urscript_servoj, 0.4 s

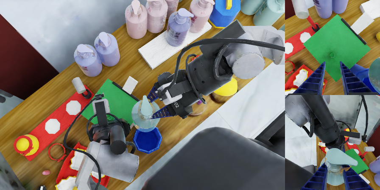R joints 3 -74 8 -140 -101 42 -137, 250 -88 361, 20 84 -50, 97 -23 0, 32. L joints -27 22 -48 -118 12 87 56, 327 2 182, 43 -24 -87, -50 -87 0, 35. Camera 173 -1 1135, 15 -14 -98, -68 -73 0
servoj([0.0571, -1.2903, 0.1401, -2.4484, -1.7572, 0.7313, -2.3845]) # right
rq_move(176) # right
servoj([-0.4669, 0.3827, -0.8390, -2.0556, 0.2022, 1.5219, 0.9809]) # left
rq_move(168) # left

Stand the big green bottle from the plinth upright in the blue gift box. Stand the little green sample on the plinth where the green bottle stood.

servoj([0.0116, -1.2324, 0.2990, -2.5040, -1.6294, 0.7485, -2.3903]) # right
rq_move(208) # right
servoj([-0.1768, 0.6736, -0.9349, -2.2525, 0.0047, 1.0593, 1.0064]) # left
rq_move(165) # left
